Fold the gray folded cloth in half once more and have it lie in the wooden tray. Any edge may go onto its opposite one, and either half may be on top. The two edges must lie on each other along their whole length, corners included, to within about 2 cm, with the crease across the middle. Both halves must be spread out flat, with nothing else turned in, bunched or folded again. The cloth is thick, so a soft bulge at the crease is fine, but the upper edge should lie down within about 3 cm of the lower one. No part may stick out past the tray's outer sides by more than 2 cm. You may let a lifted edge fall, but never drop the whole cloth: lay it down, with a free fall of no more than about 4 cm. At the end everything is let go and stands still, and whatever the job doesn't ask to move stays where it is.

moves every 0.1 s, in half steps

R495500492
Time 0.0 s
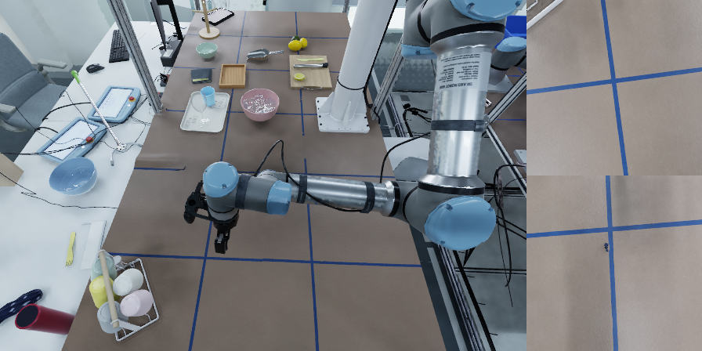C555 R504699741494599492510508599088 L473693333495600500517501599087

R490502483
R476504458500498502500
R462504433502496502500
R442506397502494504490
R425508368504492504490
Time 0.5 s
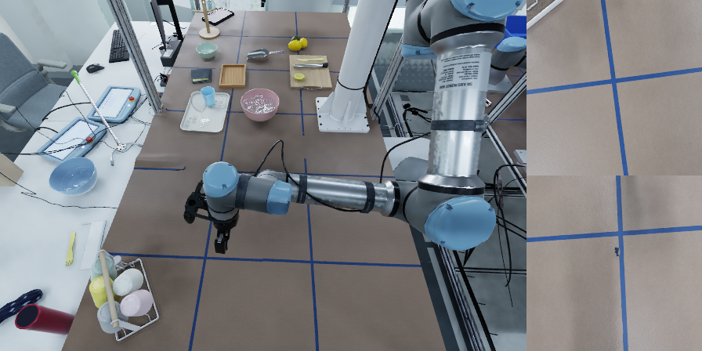C555 R501700734493600493509508599088 L473693333495600500517501599087

R413510343504492504484
R406512328504490504484
R401514318502490504488
R398514315502490504489
R398514311502490504488
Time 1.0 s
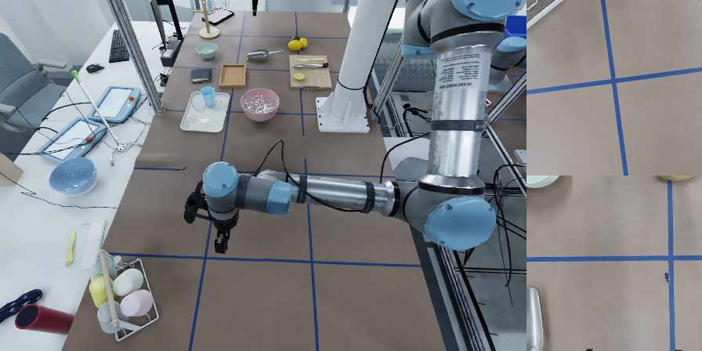C555 R487702709492600494505506600069 L473693333495600500517501599087

R398514311505490506489
R398514311505490506488
R398514311505490506489
R398514311505490506489
R398516311502490504489
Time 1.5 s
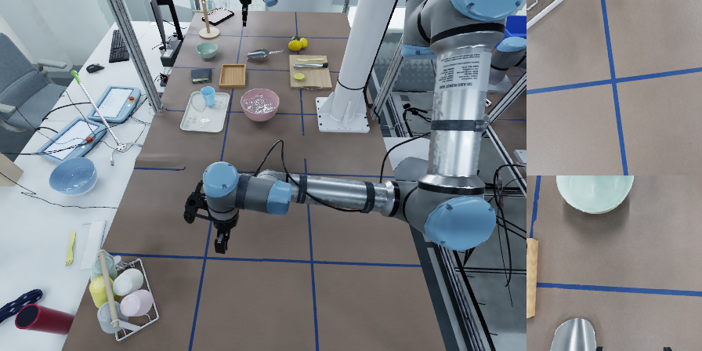C555 R473704684490599496500504600055 L473693333495600500517501599087

R398516311502490504488
R398516311502490504489
R398516311504490504488
R398514313504490504488
R405514322504492504490
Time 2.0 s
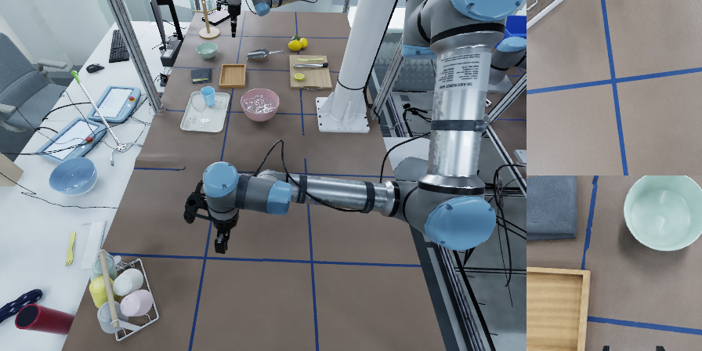C555 R457706656488599497495502600044 L473693333495600500517501599087

R410512332504492504490
R422512355502494504492
R434510374502494504493
R451508404
R463506427
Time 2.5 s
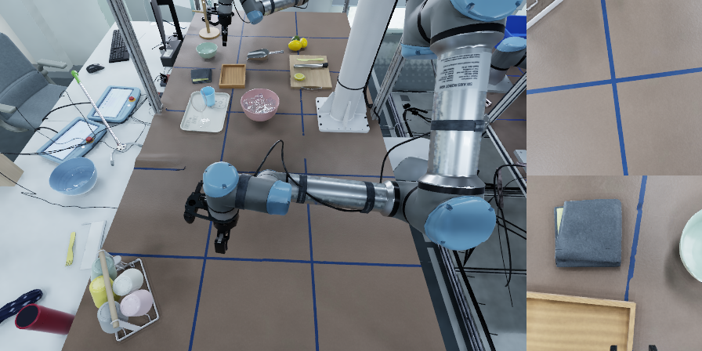C555 R444708633486599498491501600031 L473693333495600500517501599087

R475504452
R485502471
R492500483
R497500490
R497500494
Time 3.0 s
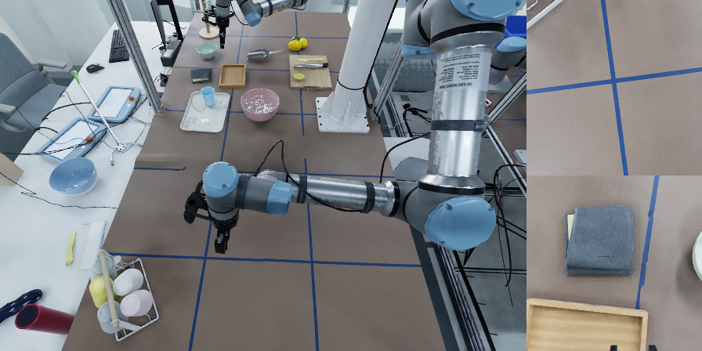C555 R442709629486599498490500600031 L473693333495600500517501599087

hold
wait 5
R486504501
R472510501
R436524500
R401536499
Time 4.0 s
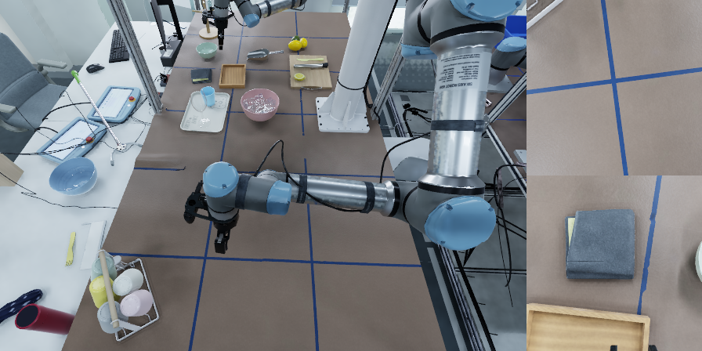C555 R439710628486599498490500600031 L473693332495600500517501599087

R367556500
R343572499
R341588499
R347600500
R374606502
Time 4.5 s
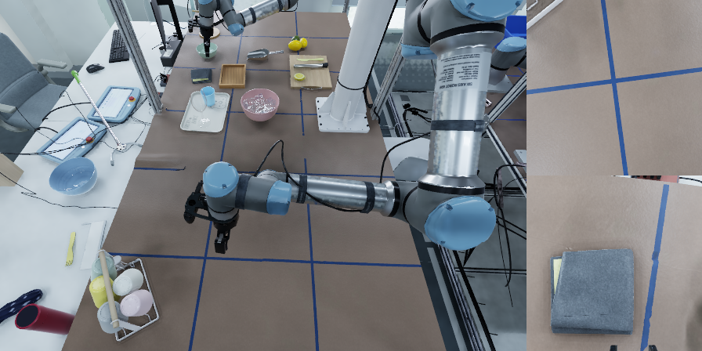C555 R417722627486599498490500600031 L473693332495600500517501599087

R398608501
R428604503
R454602500
R474588498
R486578499
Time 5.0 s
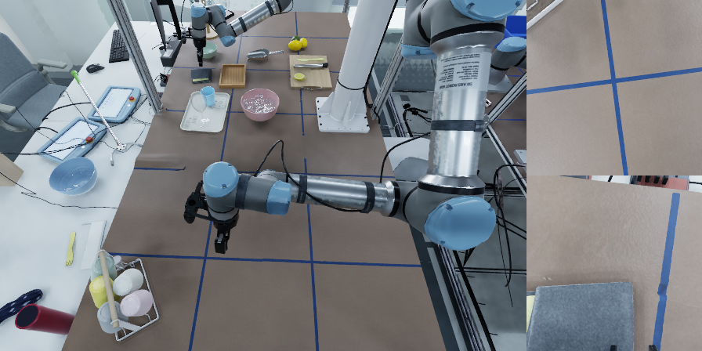C555 R406737628486599498490500600031 L473693332495600500517501599087

R494562499
R498548500
R500536500
R500526500
R500516500500500500487
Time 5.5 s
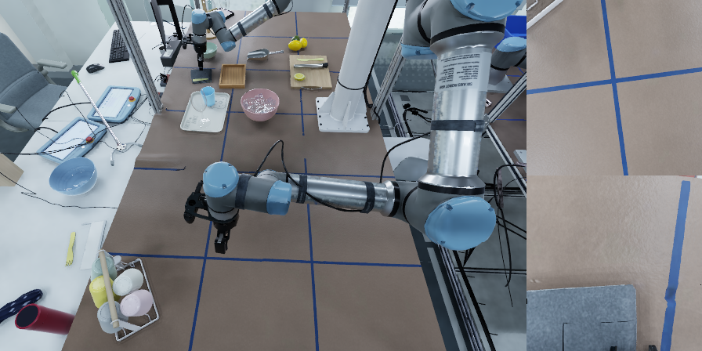C555 R405744628486599498490500600031 L473693332495600500517501599087

R502510500500500500487
R502506500500500500478
R502502500500500500478
R502502504502500498481
R502502504502500498482
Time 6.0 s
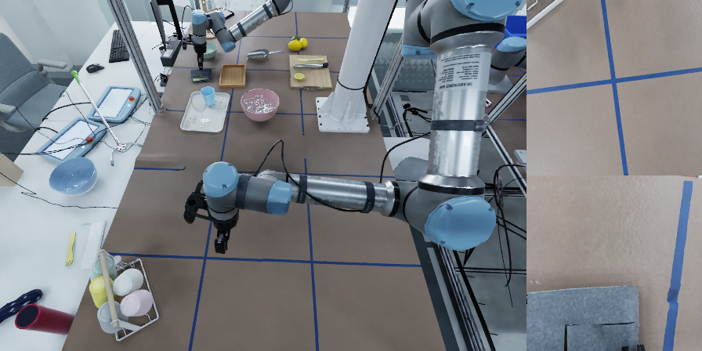C555 R405745627486599498490500600010 L473693332495600500517501599087

R504502502500500498490
R502502502500500498491
R502502502500500500491
R502502502500500500491
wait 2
R502502502
R502502502
R502502502
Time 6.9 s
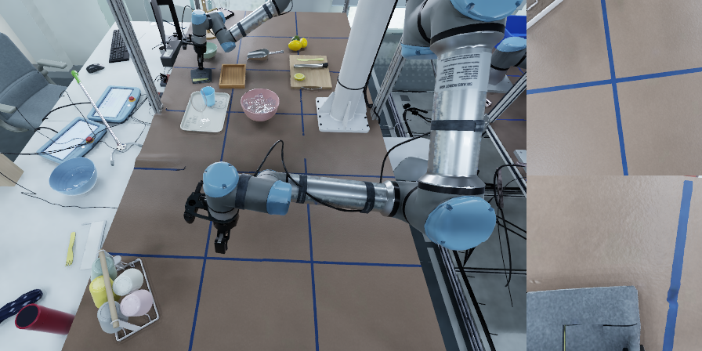C555 R405745627486599498490500599009 L473693332495600500517501599087

R502502502
R502502502
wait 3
R502492500
R502482498
R505456491
R505430486
R508400479500496500491
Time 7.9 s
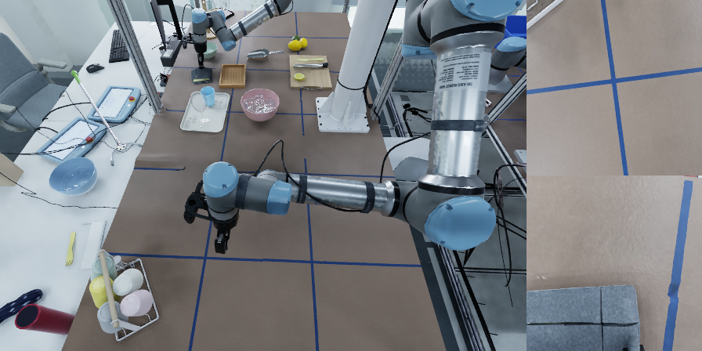C555 R406741626486599499490500599009 L473693332495600500517501599087

R512378475500494500491
R525364468502482498491
R537354462502472498491
R552354457504450498491
R566358454506432495491
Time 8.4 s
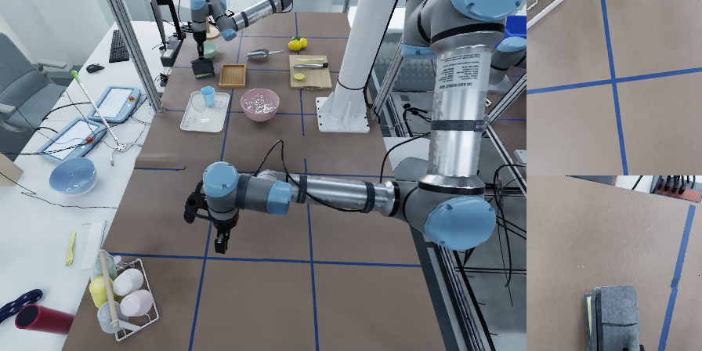C555 R411723621488599498478499598009 L473693332495600500517501599087

R580374452506410495491
R592390451507392493491
R596414455509380491491
R598436457509370491491
R593460463509368491491
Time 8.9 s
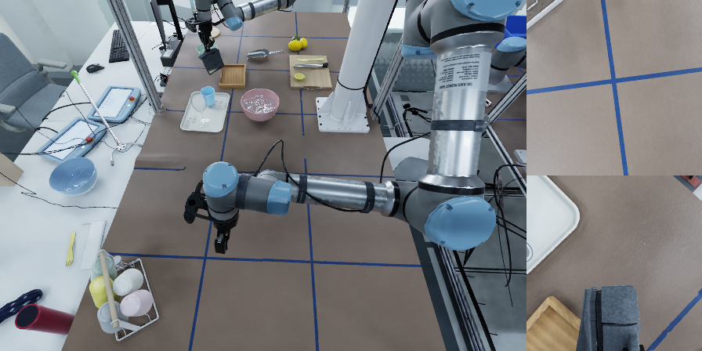C555 R424708614493600497430497572009 L473693332495600500517501599087

R589480466509368491491
R576498473509378491491
R566508480507388493491
R551516485507408493491
R539518490506424495491
